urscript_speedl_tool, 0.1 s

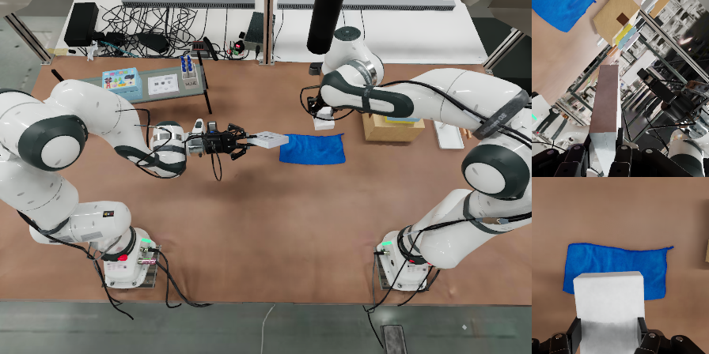R 232 881 644, 2 100 -1, 100 -2 8, 59. L -25 891 538, 100 -2 8, -7 -73 69, 25. Camera 1159, 2 91 40, 100 -2 0

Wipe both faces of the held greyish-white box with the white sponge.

speedl(in_tool([0.003, 0.004, 0.152, -0.01, 0.01, -0.26]), a=5) # right
rq_move(198) # right
speedl(in_tool([0.000, 0.000, 0.000, 0.02, 0.00, 1.31]), a=5) # left
rq_move(255) # left
